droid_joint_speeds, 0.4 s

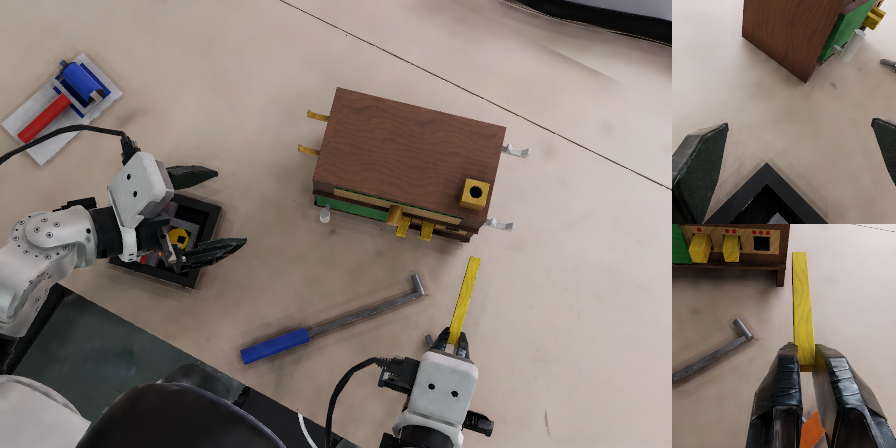R joints 0 -49 35 -50 46 29 -50, 233 -109 56, 87 15 -48, 22 -97 9, 11. L joints 13 35 16 -28 -35 34 -38, 233 161 52, 68 -61 -39, -55 -79 27, 82. Camera 146 -27 832, 17 10 -98, 50 -87 0

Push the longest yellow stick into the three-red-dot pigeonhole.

[-0.15, 0.09, 0.01, 0.07, 0.12, 0.05, 0.04, 1.00, 0.00, 0.00, 0.00, 0.00, 0.00, 0.00, 0.00, 0.00]
